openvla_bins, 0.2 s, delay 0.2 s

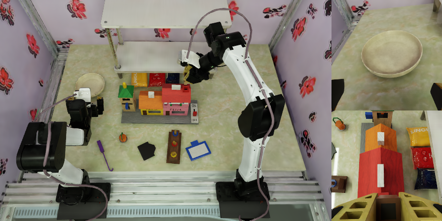R 79 -131 890, -63 33 71, 1 -90 43, 19. L -348 -49 1015, -20 -60 77, 98 -4 21, 93. Camera 952, 0 -49 -87

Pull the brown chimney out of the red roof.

145 129 131 133 129 135 0 128 128 128 128 128 128 255
